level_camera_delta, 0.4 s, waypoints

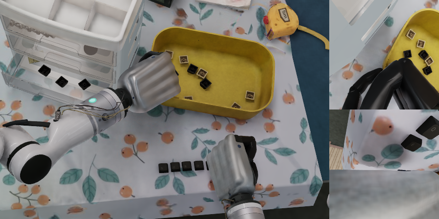R 255 847 293, 53 78 34, -57 2 82, 14, tips -9 99 109, -27 114 136, -27 80 81, -39 88 64, -56 85 55. L 65 819 430, 4 92 38, 92 -19 35, 3, tips 1 100 105, 23 108 136, 24 80 83, 37 88 66, 53 88 56. Camera 866, 10 90 41, 99 -11 0

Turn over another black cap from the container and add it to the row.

R499511500512503487493t500500501i500501500 L500500500500500500497t500500500i500499500
